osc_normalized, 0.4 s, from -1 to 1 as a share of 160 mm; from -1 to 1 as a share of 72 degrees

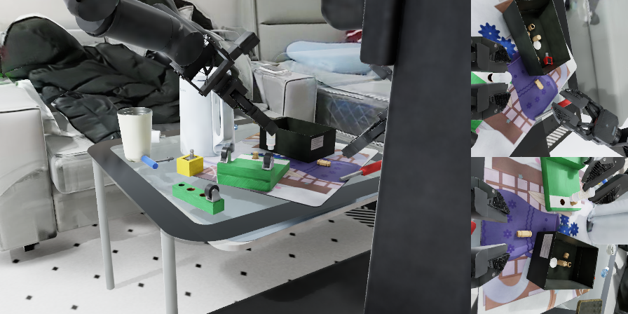R 180 -195 53, 62 33 -71, 47 -88 0, 35. L 290 -33 107, -18 -70 -69, -97 25 -1, 15. Camera -527 573 387, 80 -50 -33, -53 -85 0

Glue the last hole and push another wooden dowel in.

[0.110, 0.058, -0.116, -0.001, -0.001, 0.000, 0.14, -0.004, -0.005, -0.084, 0.000, 0.000, 0.000, 1.00]
